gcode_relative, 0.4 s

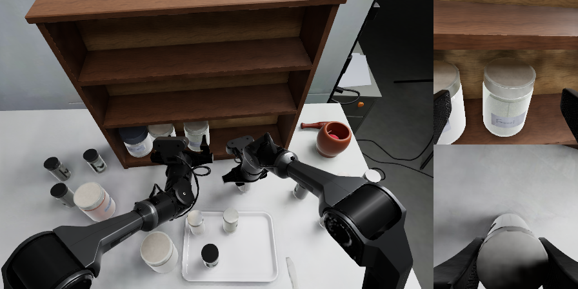R 386 -104 68, 23 5 -97, 26 -96 1, 43. L 449 65 194, 96 -16 -23, -14 -99 9, 93. Camera 9 -3 778, 58 -2 -81, -6 -100 -2

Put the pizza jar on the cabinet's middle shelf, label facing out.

T1 G91 G1 X0.2 Y0.2 Z-2.5 A0.0 B0.2 C0.0 S0.0
T2 G91 G1 X-1.7 Y-0.4 Z11.3 A-1.4 B-1.3 C-0.9 S94.0
